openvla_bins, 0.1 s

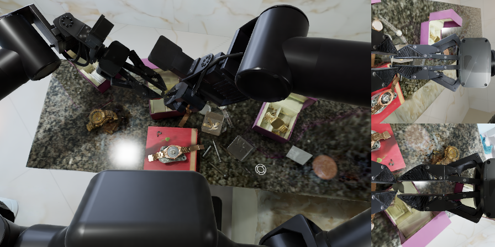R -40 -66 633, -44 5 89, 42 -87 26, 12. L -69 -84 625, 79 50 36, -43 87 -26, 21. Camera 761, -1 -29 -96

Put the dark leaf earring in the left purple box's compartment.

128 128 128 128 128 128 15 128 129 128 128 128 128 54
